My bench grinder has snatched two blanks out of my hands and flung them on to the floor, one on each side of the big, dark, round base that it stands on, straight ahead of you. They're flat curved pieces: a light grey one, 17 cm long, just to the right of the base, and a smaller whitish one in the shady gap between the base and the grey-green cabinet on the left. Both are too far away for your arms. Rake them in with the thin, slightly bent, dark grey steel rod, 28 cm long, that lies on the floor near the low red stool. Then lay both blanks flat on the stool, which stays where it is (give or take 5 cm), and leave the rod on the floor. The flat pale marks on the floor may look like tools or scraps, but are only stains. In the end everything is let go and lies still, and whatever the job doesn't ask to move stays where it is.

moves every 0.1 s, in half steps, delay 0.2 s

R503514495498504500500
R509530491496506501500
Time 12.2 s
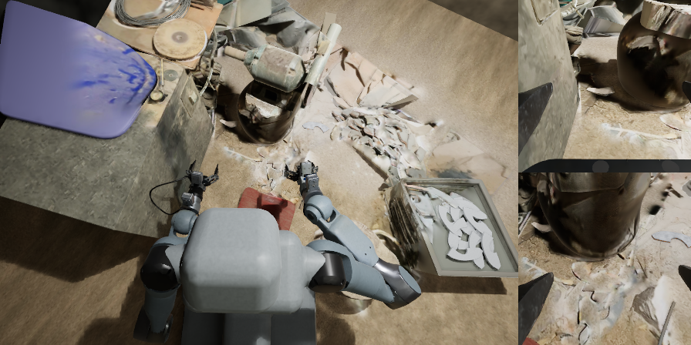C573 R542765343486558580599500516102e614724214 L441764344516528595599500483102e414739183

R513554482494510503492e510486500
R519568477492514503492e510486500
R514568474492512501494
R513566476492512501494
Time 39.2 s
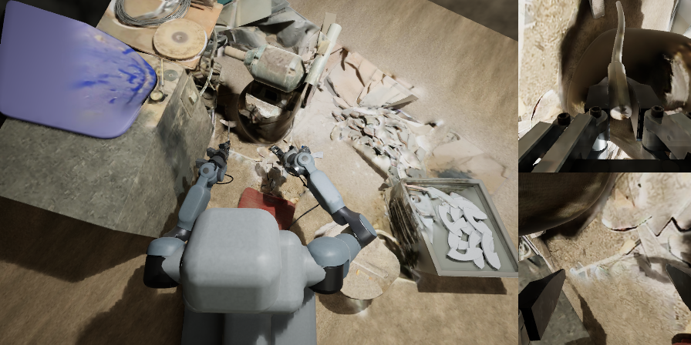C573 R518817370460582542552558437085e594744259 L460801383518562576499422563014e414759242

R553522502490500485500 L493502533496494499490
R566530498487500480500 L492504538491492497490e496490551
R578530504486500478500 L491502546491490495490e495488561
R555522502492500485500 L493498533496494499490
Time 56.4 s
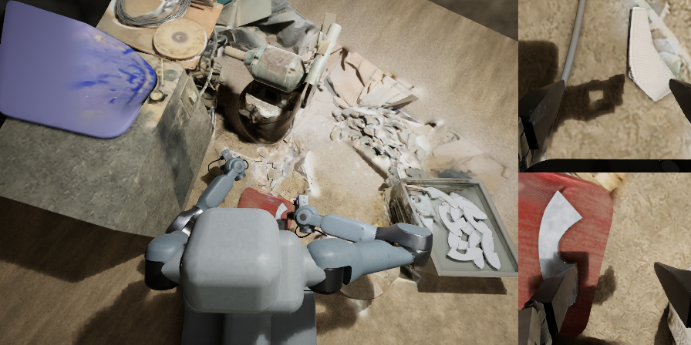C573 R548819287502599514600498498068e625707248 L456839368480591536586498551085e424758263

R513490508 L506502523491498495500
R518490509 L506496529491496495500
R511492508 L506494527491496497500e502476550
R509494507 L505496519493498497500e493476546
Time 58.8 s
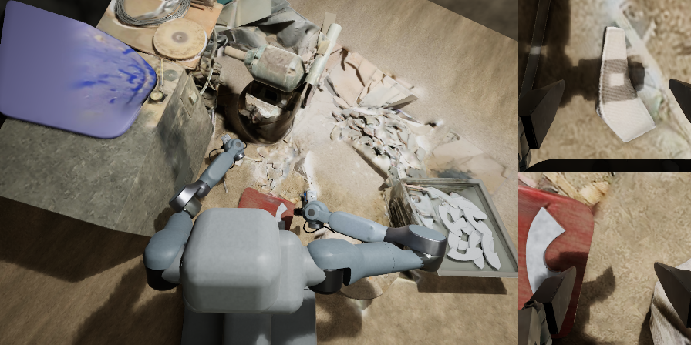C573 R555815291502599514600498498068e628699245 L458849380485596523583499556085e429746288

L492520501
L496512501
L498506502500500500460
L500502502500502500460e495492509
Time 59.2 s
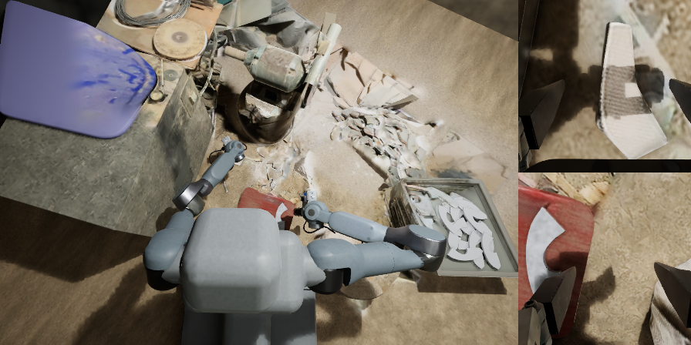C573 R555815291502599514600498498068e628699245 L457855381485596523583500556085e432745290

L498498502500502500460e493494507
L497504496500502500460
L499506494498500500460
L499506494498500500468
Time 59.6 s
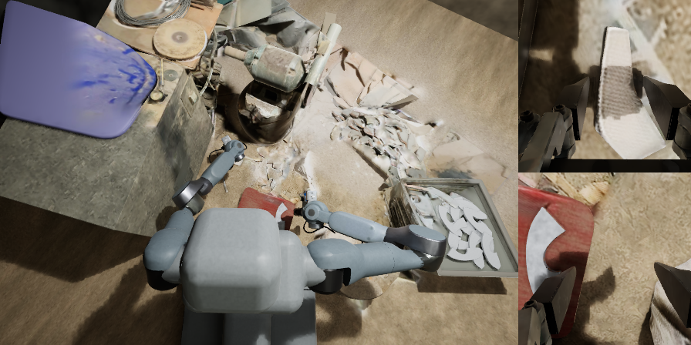C573 R555815291502599514600498498068e628699245 L457854382485596523583500556039e431744291

L499506494498500500473
L499506494500500500473
L499506494500500500473
L501496494
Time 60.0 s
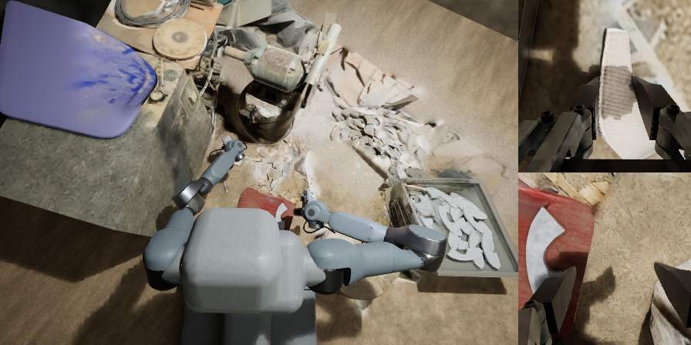C573 R555815291502599514600498498068e628699245 L457854382484596523583500556028e431744291

L501486494
L502462498
L502442502
L505432505
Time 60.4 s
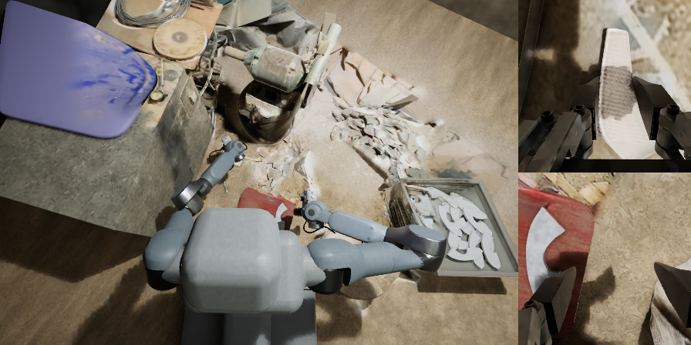C573 R555815291502599514600498498068e628699245 L456853380484596522583501556028e430744290

L507432505e464492499
L507450503e470490505
L501462506
L503482504
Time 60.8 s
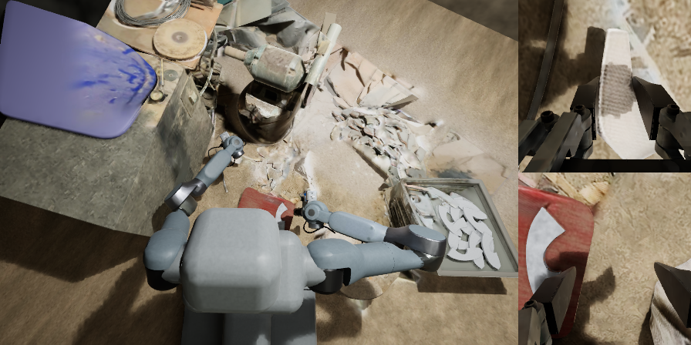C573 R555815291502599514600498498068e628699245 L456841380484596522582501557028e424744289

L503492504
hold
hold
L510494488500506500490
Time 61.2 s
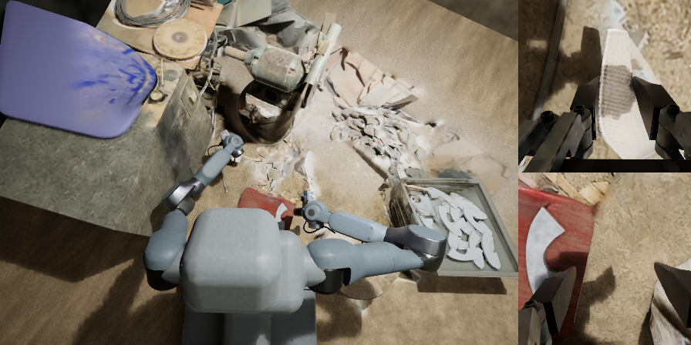C573 R555815291502599514600498498068e628699245 L457838381484596523583500556028e422744289

L518490475500510502490
L532488455501516504490
L540484443501520504490
L542484445503522504490
L542488447503522504490
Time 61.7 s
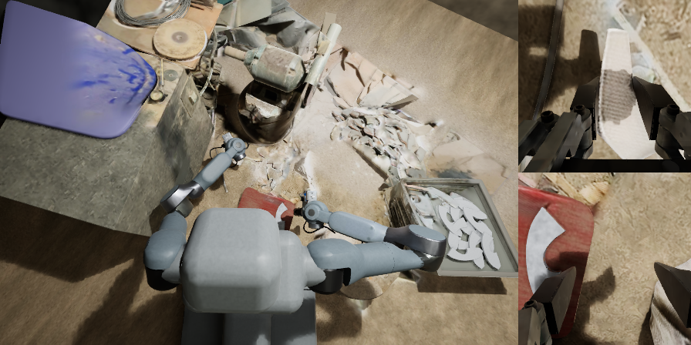C573 R555815291502599514600498498068e628699245 L460835375484596524587502550028e419745287

L542490441500522502490e475502484
L545492437500522502490e476502486
L525494462500514502490
L530498457500514502490
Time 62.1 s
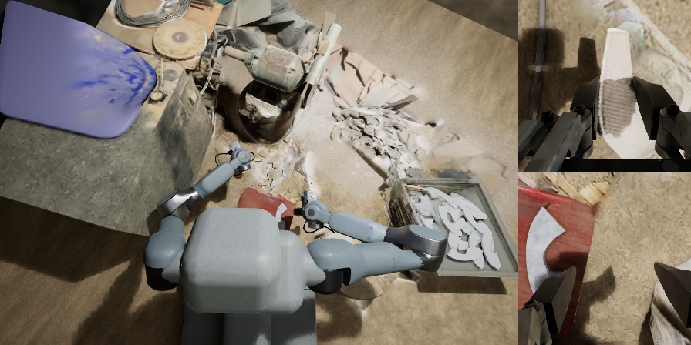C573 R555815291502599514600498498068e628699245 L469833364486595527593504537028e416747282

L530498447500516502490
L542502431500520500490
L526500456500514500490
L524500458500514500490
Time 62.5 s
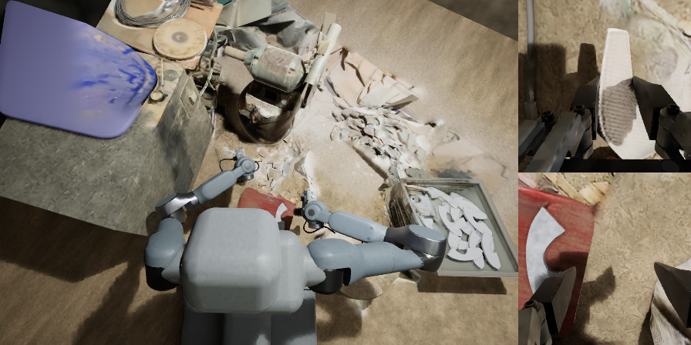C573 R555815291502599514600498498068e628699245 L475832354488595528596505527028e413748279

L529498449500516502490e489500494
L540502429498520500490e490502489
L527500453500512500490
L522500456500512500490
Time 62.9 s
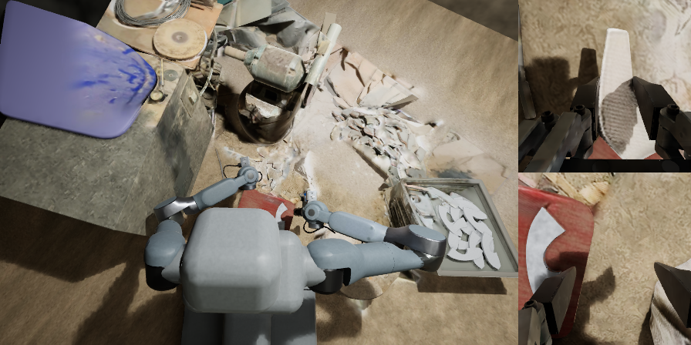C573 R555815291502599514600498498068e628699245 L481832345490595529599505516028e412749277

L526500445500514500490
L536502430498518498490
L525502454498512498490
L522500456498512498490
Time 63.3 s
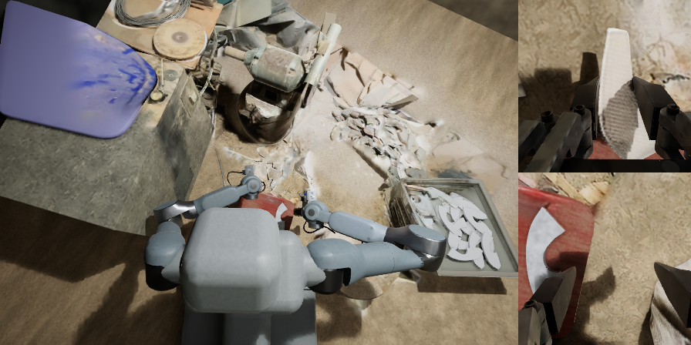C573 R555815291502599514600498498068e628699245 L486832335493595530600505507028e411749274

L526500445500514498490
L533504426498518498490
L521504450498512498490e493500497
L519504455498512498490
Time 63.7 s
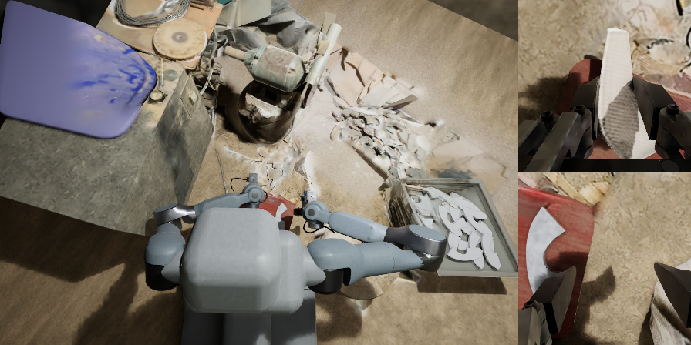C573 R555815291502599514600498498068e628699245 L492833325497596529600504498028e410750272

L522504448499514496490
L531504437497514496490
L519504453498510498490
L515510467500508498490
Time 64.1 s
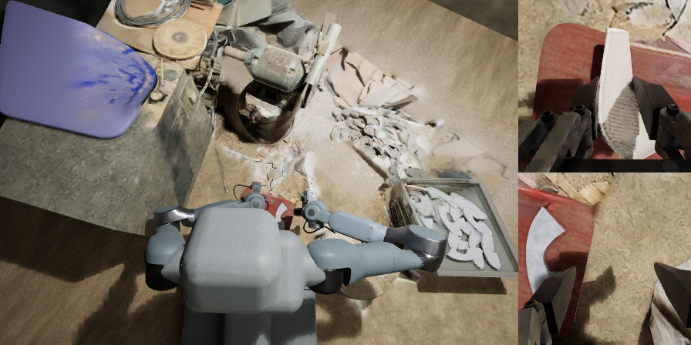C573 R555815291502599514600498498068e628699245 L496834314501596528599502489028e409751270

L514516470500508498490
L511520468498506498490
L508516474498504498490
L506510485
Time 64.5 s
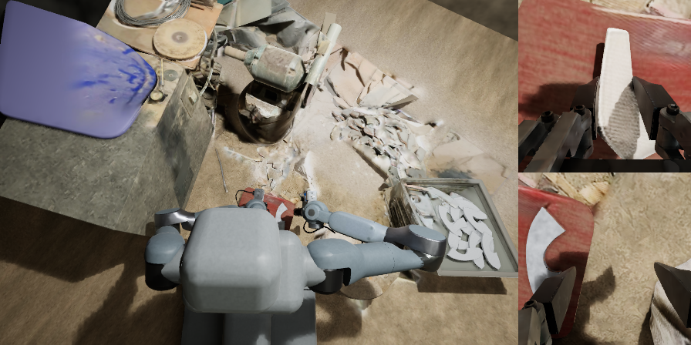C573 R555815291502599514600498498068e628699245 L499836308504596527599500483028e409752268

L503512491
L501514496
L501516496
L501516496500502500490
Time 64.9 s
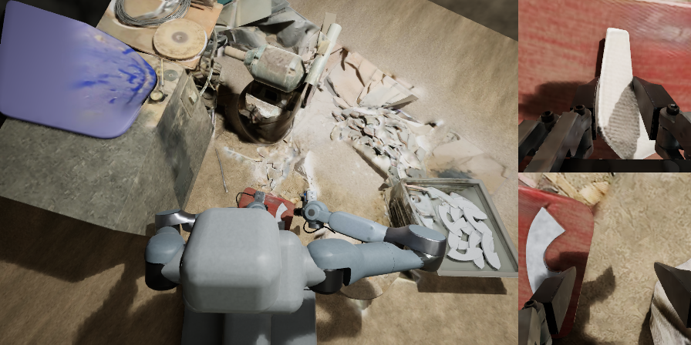C573 R555815291502599514600498498068e628699245 L500838305505596527598500482028e409752267

L502516498
L499514496
L500508498
L502504498
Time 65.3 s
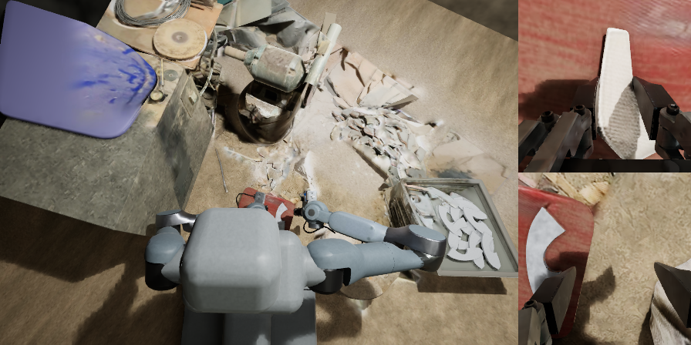C573 R555815291502599514600498498068e628699245 L501841305505596527598500481028e410752267

hold
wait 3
L500500498500500500520
L500500498500500500520
L500500500500500500517
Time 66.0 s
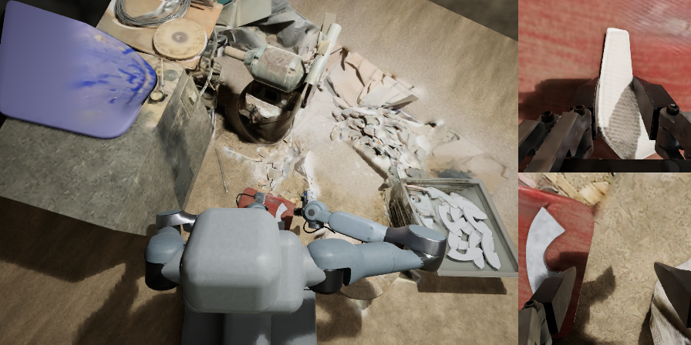C573 R555815291502599514600498498068e628699245 L501842305505596527598500481029e410752267

L500500500500500500506
hold
hold
hold
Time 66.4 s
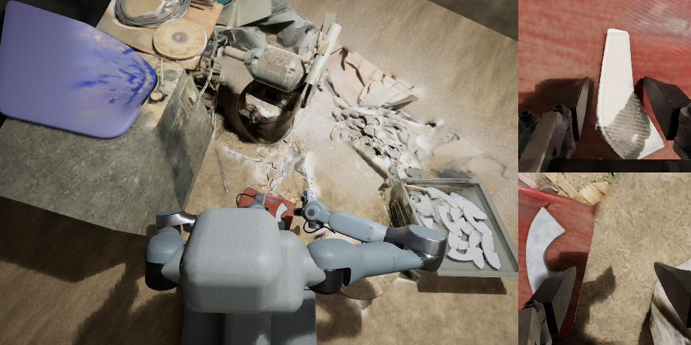C573 R555815291502599514600498498068e628699245 L501842305505596527598500481046e410752267

L500486502
L501472504
L506448525
L509434547
L517426574
L523428585
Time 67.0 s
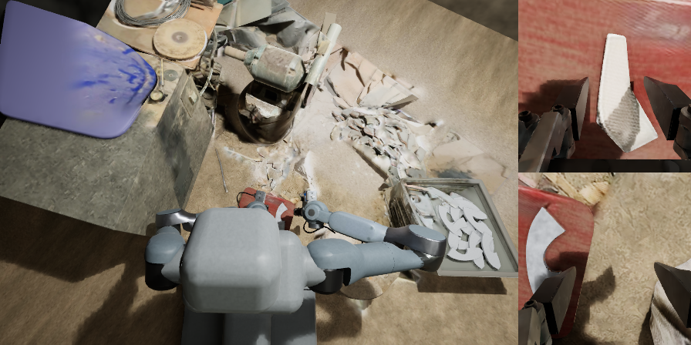C573 R555815291502599514600498498068e628699245 L501834308505597526598500481047e411751270

L522430590
L517436586
L512454565e511460571
L507468547e501456571
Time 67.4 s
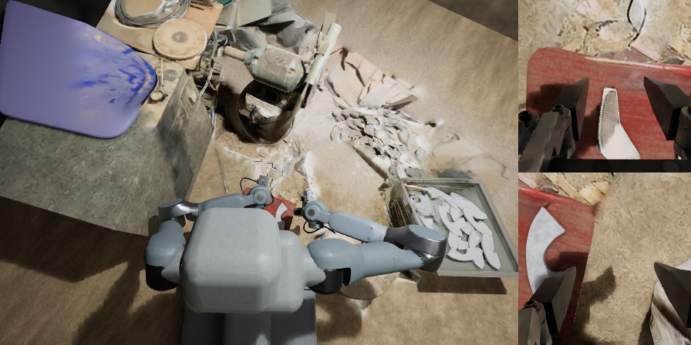C573 R555815291502599514600498498068e628699245 L506821323505596526598500481047e414748279

L498484529
L496496511
hold
hold
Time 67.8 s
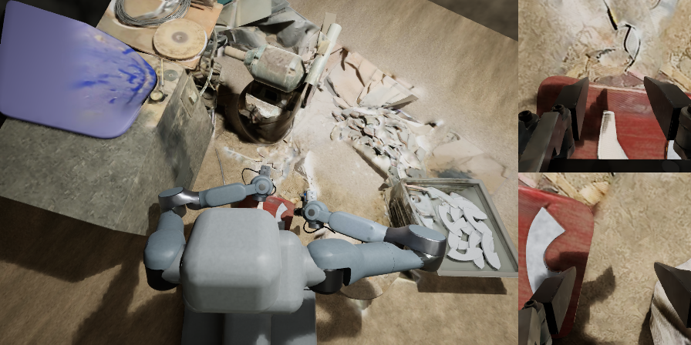C573 R555815291502599514600498498068e628699245 L507816329506596527598500481047e415743287

hold
hold
hold
hold
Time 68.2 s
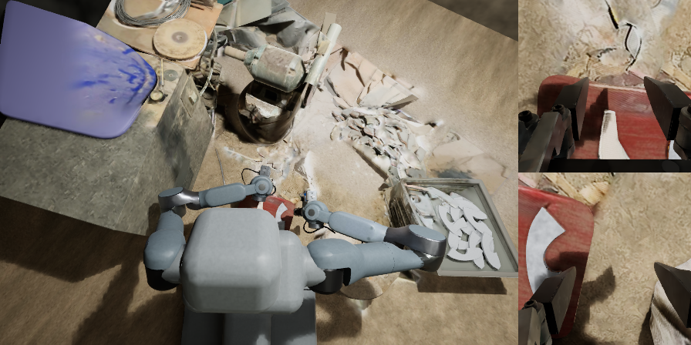C573 R555815291502599514600498498068e628699245 L506817329505596527598500481047e415743287

hold
hold
hold
hold
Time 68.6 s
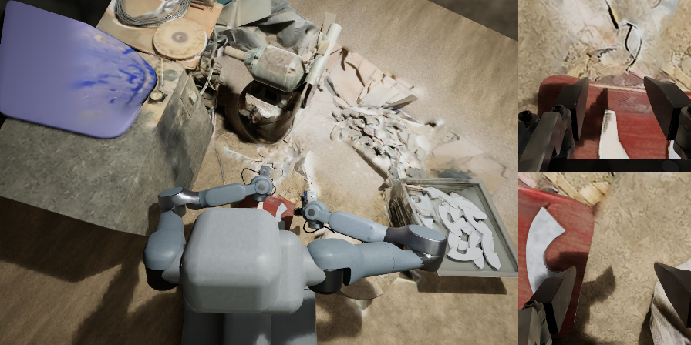C573 R555815291502599514600498498068e628699245 L506817329505596527598500481047e415743287

hold
hold
hold
hold
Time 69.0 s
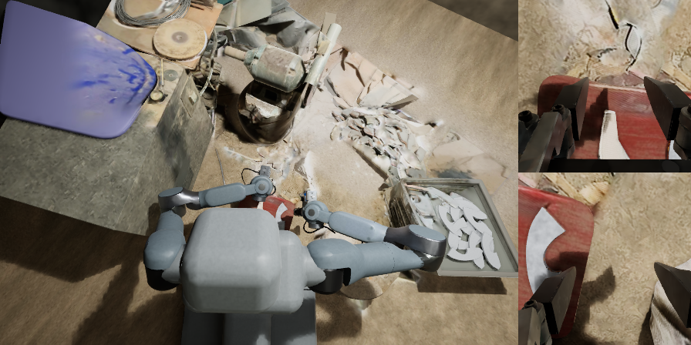C573 R555815291502599514600498498068e628699245 L506817329505596527598500481047e415743287

done
